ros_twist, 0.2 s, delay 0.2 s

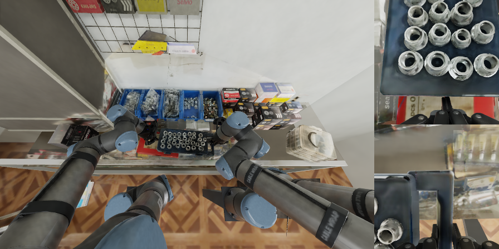R 320 -155 82, 0 13 -99, -6 -99 -13, 20. L 343 201 94, -2 -33 -94, -100 6 0, 0. Camera 85 18 784, 47 -1 -88, 0 -100 1

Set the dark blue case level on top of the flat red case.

right_twist: {linear: {x: -0.003, y: 0.056, z: 0.003}, angular: {x: 0.00, y: 0.00, z: 0.00}}
right_gripper: {position: 0.000}
left_twist: {linear: {x: 0.002, y: 0.059, z: -0.003}, angular: {x: 0.00, y: 0.00, z: -0.04}}
left_gripper: {position: 0.000}
